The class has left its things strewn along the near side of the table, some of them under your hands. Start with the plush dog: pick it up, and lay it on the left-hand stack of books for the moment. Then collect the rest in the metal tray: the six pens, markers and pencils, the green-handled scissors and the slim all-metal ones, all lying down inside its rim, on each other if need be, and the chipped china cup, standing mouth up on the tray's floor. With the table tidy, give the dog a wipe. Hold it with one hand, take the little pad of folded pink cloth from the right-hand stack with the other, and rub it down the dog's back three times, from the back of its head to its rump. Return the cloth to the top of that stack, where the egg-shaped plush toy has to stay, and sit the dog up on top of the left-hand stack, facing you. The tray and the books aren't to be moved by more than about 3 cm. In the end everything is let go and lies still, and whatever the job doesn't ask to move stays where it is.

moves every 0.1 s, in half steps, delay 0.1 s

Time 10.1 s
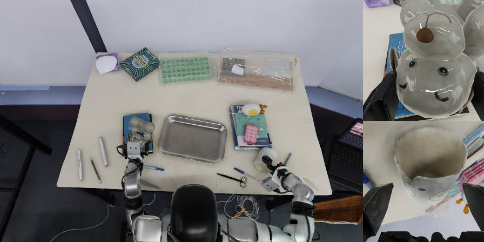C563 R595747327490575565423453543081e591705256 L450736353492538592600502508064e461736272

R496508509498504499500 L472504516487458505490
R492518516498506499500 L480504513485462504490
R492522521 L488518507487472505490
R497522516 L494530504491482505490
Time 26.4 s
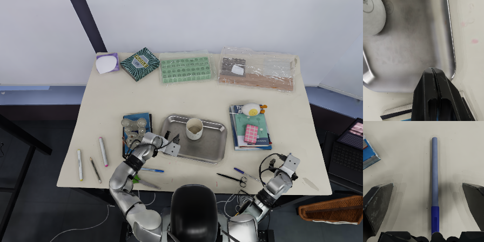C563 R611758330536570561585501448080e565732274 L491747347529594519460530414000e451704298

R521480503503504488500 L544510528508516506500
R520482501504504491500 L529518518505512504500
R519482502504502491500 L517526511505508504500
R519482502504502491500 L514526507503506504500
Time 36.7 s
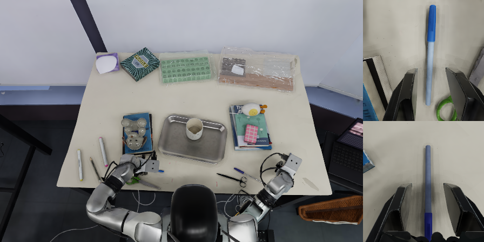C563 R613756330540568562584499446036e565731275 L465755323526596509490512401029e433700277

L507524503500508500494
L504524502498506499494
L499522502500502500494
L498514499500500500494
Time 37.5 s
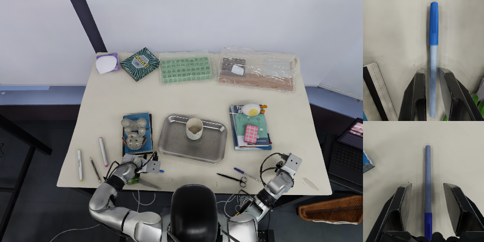C563 R613756330540568562584499446036e565731275 L465759324527596509488512401011e434702278

L504502497500502500495
L504502497500502500495
L504502497500502500495
L504468500498500499495
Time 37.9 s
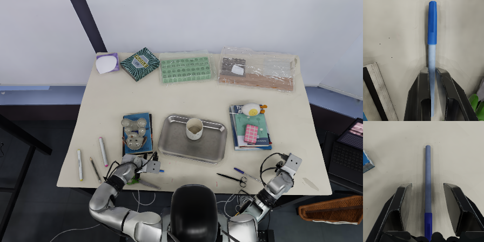C563 R613756330540568562584499446036e565731275 L465759324527596509488513402008e434702278

L506434501498500499507
L529434518499494497500
L553456532499488497500
L559476538498486499500
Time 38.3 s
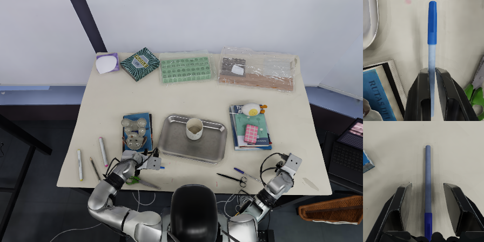C563 R613756330540568562584499446036e565731275 L472749328528596510490513401008e437701283

L553492537496482503500
L553500541496482503500
L555504547498480504500
L532504531498486504500
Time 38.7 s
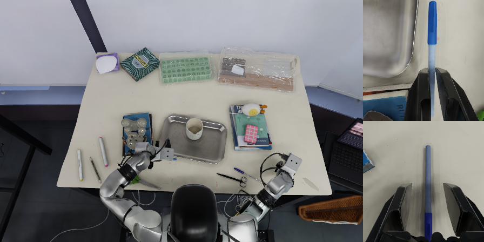C563 R613756330540568562584499446036e565731275 L483748335527596511498512401008e443703292

L532504531498486504500
L543500539499484502500
L559498549502484501500
L553502550501482503500
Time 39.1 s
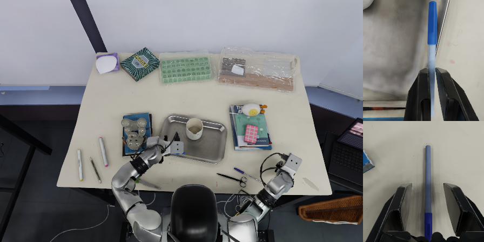C563 R613756330540568562584499446036e565731275 L493749342526596513506511401008e454705300

L548502548501482503500
L540502542501484503500
L525512532503488504500
L517520524503492504500
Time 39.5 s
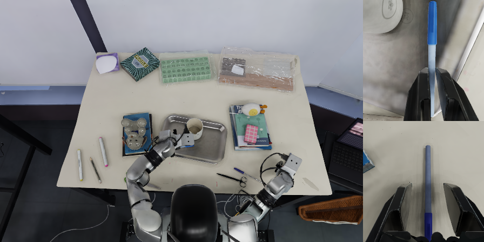C563 R613756330540568562584499446036e565731275 L500751349524596514515511402008e464705304

L513520520
L513516515
L508508511
L505508507
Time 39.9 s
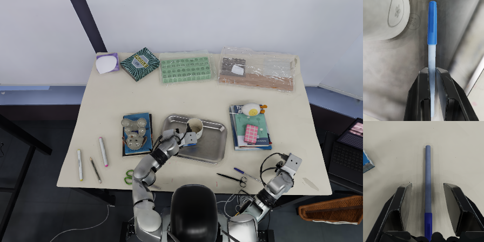C563 R613756330540568562584499446036e565731275 L502754351523596515517511402008e468707305

L502510505
L504512502
L505512503
L505512503
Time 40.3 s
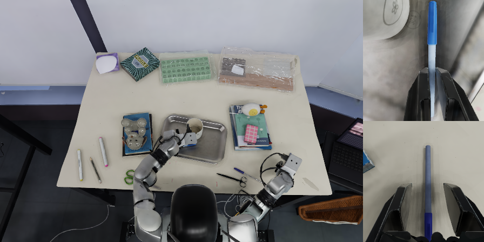C563 R613756330540568562584499446036e565731275 L502757351523596515517511402008e468708305

L505506504
L505500504
L505496503
L505496503
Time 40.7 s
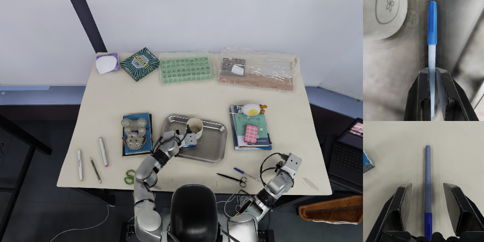C563 R613756330540568562584499446036e565731275 L501758351523596515517511402008e469708304

L505494503
L505494503
L505494503
L505494503
L505494503
L505494503
L505494503
L505494503
L504496502
L504496502
L504498500
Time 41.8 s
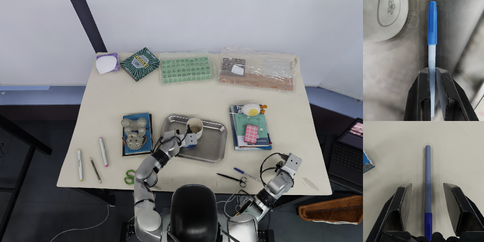C563 R613756330540568562584499446036e565731275 L502758351523596516516512402008e469708304

hold
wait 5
R501514498500500500495 L499498502500498500532
R500526496500502500495 L499498502500498500532
R500528496500502500492 L492470498501498498519
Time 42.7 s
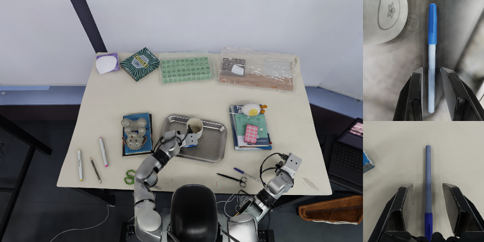C563 R613757330541567562584498446032e565732274 L502757351523596516516512402037e468707305

R500524496499502502492 L486442497501496498500
R501516498500500500492 L489436495
R499512497499500502492 L473450491503488495500
R498508499499500502492 L450460489504480491500
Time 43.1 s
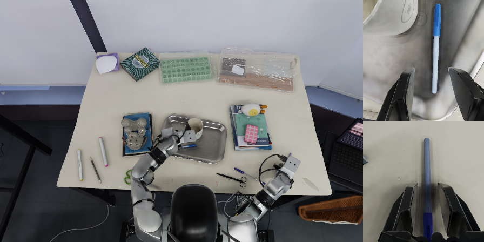C563 R614760330541567561584498445019e564732274 L497747351522596520520515403039e462704304

R498506499499500502492 L437460487508476488500
R498506499499500502493 L439462488511478487500
R498504499500498500494 L436464489511476487500
R498504499500500500495 L437466492511476487500
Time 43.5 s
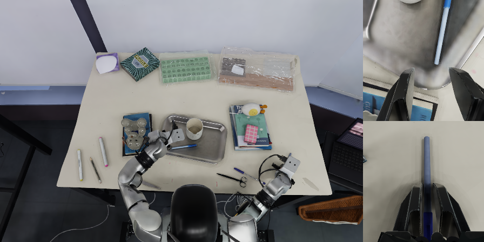C563 R614760330541568561584498445009e563732274 L485742350523593528534519408039e453703300

R498504499500500500495 L435468493512474488500
R498504499499500502495 L433468492515474487500
R498504499499500502495 L435470493514476489500
R498504499499500502506 L435470493514474489500
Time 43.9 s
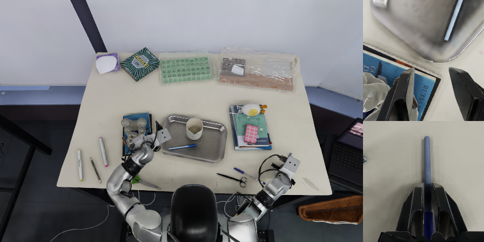C563 R614760330542567561584498445008e563733274 L471737348522589539550524417039e443704292

R498504499 L430470493516472490500
R498504499 L437474492515474492500
R496474500 L434476490517474493500
R495444502500498500500 L428478487519472494500
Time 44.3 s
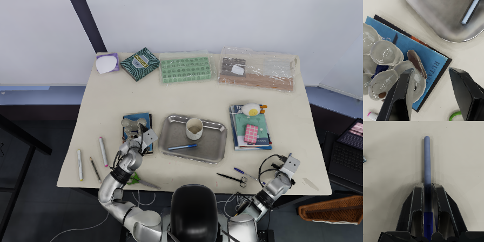C563 R614760330541568560583499445008e564732274 L461734346519586548562527426039e438705285

R495440502 L436480489516474494500
R474446516508490493500 L442478492518476495500
R454454526511484487500 L435484488520472496500
R453456528511482486500 L437488487517474497500
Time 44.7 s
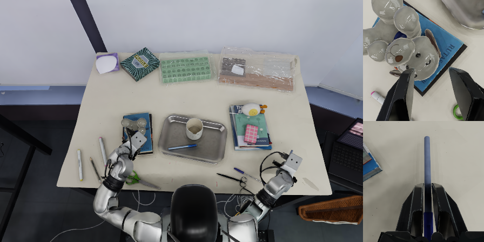C563 R609749333540563566586498450008e564732274 L448733343512580559575532442039e435708277

R448464528514480485500 L438486490519474498500
R440468533516478481500 L435490491519470498500
R447472532515480483500 L442494492516474499500
R448468535515480483500 L444492495514474498500
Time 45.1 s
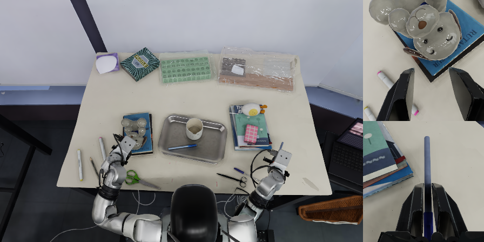C563 R598744338535554577592495461008e559734273 L439732342504574567583535457039e435712271

R443472535515480483500 L444498495512472497500
R436474536515478483500 L443502494511472496500
R434474535512478484500 L445506493510472498500
R432476536509478486500 L446508496508472497500
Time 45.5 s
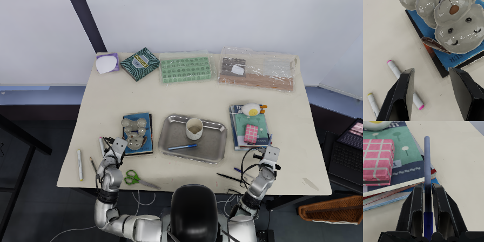C563 R588741344530546584595491471008e556735272 L432733342497570571589534471039e436715270

R426480538505478489500 L448512497507472495500
R449486527503484493500 L461508494504478497500
R445488527501486494500 L464508496504480497500
R437490529497484496500 L462512500504476495500
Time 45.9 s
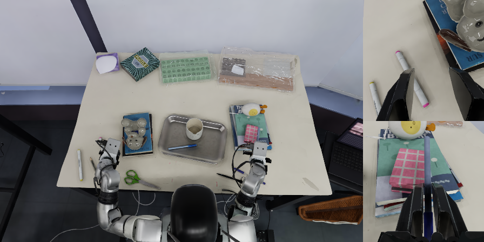C563 R578738349522543587597487482008e554735274 L426734342490567573593532484039e438719270

R423492536495480497500 L458518500505472494500
R447498523495486497500 L466514497502480496500
R444508519492488498500 L466512497502480496500
R434512521487486498500 L464514500503478495500
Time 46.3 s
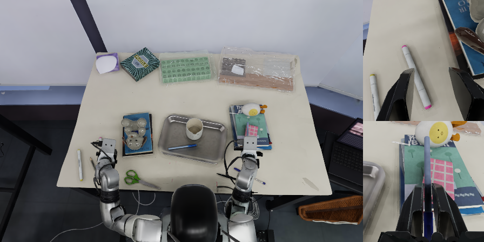C563 R567737353514545588599485492008e552734278 L421737343483566574596527497039e440721272

R420512528486482497500 L462518501503474493500
R445510518488488497500 L470514499500482496500
R446520511487488496500 L471514499500482496500
R437526511485488495500 L469516500503478495500
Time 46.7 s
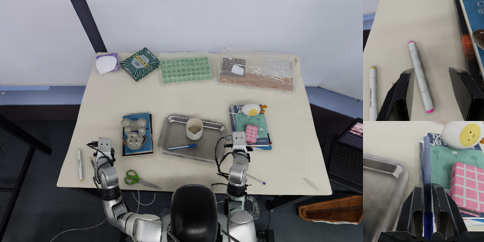C563 R555740357506552585599484503008e549732282 L416739345477565572597521511039e442723275

R421532515481484493500 L463520502503474493500
R446522510487490494500 L472514498502482496500
R451528505486490493500 L471516499500482496500
R446532505484490492500 L470518501502482496500
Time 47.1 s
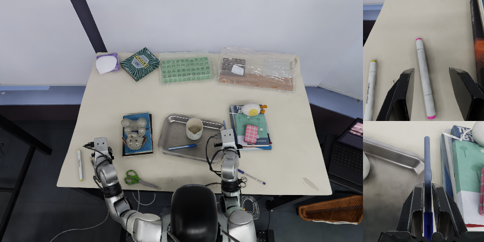C563 R544745358502560580598481511008e545731284 L412742346472565571596516524039e445724278

R442534505484490492500 L470520501503482495500
R458536504488494492500 L475528501501486498500
R472536502492496494500 L480532504500490500500
R479528506497496496500 L483532503500494500500
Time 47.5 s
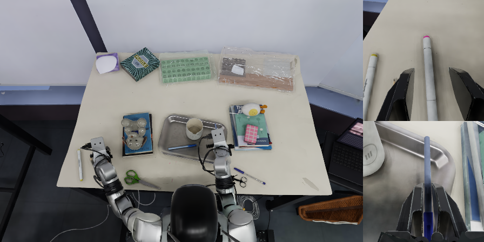C563 R538752359501566575596479516008e542730285 L408747347468565569594512532039e446724280

R482522505499496497500 L484526501
R485516504 L488516501
R488514501 L492514503
R490512502 L495512502
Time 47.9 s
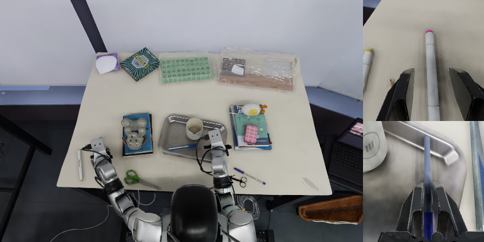C563 R537755359502567575596477517008e541731284 L407751347468565569594511533039e447725280

R492514503 L495514502
R492514503 L495514502
R490516502 L493514501
R490510502 L494510499
